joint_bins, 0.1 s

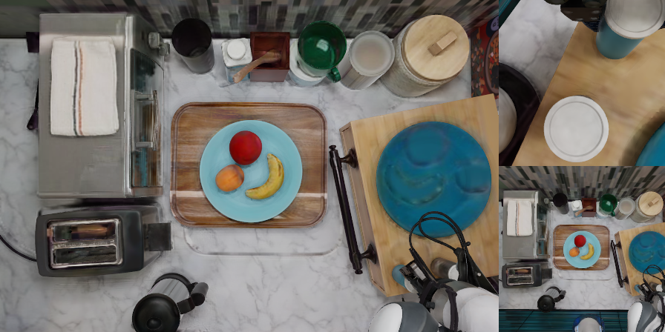R joints -33 -19 -10 -149 -5 130 16, 302 -281 195, 0 0 -100, 82 57 0, 42. Camera 499 49 1082, 4 0 -100, -1 -100 0

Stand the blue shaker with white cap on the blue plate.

128 128 128 129 128 126 128 7
